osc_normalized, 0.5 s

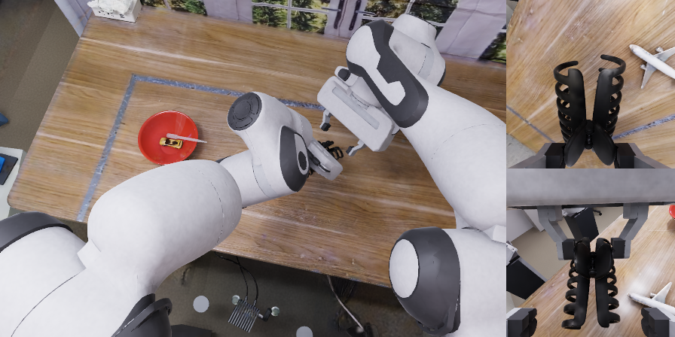R 574 -108 217, -61 34 -72, 68 68 -26, 77. L 535 -60 227, 23 -51 -83, 68 69 -24, 35. Camera 166 11 1022, 35 7 -94, 19 -98 0

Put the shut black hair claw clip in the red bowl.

[-0.061, 0.037, -0.084, -0.001, 0.004, -0.008, -1.00, 0.000, 0.000, 0.000, 0.000, 0.000, 0.000, 0.21]
